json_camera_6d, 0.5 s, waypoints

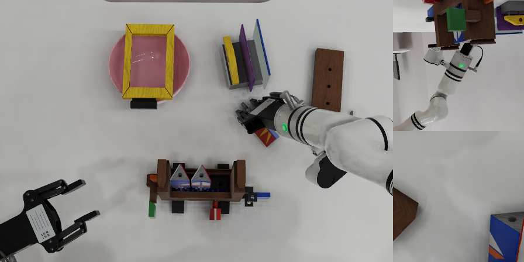R 98 -40 974, -39 -16 91, -77 60 -22, 28. L -156 96 702, 89 -45 0, -45 -88 16, 39. Camera 950, 0 -27 -96
{"right": {"position": [0.098, -0.040, 0.974], "rotation": [0.505, 0.787, 0.355, -0.771, 0.596, -0.225], "gripper": 0.028}, "left": {"position": [-0.156, 0.096, 0.702], "rotation": [0.069, 0.147, 0.987, -0.449, -0.879, 0.162], "gripper": 0.039}}

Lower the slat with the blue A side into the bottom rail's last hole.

{"right": {"position": [0.099, -0.038, 0.975], "rotation": [0.502, 0.789, 0.354, -0.774, 0.592, -0.224], "gripper": 0.000}, "left": {"position": [-0.156, 0.096, 0.702], "rotation": [0.069, 0.147, 0.987, -0.449, -0.879, 0.163], "gripper": 0.040}}
